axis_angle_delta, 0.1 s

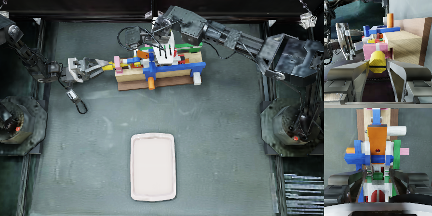R 218 -17 133, -3 16 -99, 99 11 -1, 40. L 199 162 95, 12 -99 1, 9 0 -100, 25. Camera -180 -17 993, 25 -1 -97, 1 -100 1

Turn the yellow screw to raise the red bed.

right position: 0.0 0.0 0.0; gripper: 0.0
left position: -0.2 -0.1 -0.2; rotation: 0.15 -0.99 0.01 18.9; gripper: 0.0
